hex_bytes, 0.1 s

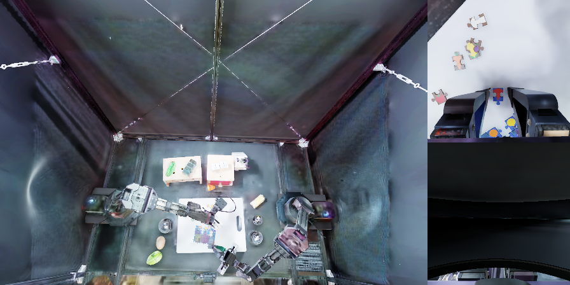R 43 1232 16, -77 34 54, -57 1 -82, 0. L 22 1230 153, 11 99 10, 73 -1 -68, 22. Camera 1252, 3 90 44, 100 -4 0

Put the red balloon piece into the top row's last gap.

800800800800800800FFF7FA7F981E8087F9801A8C
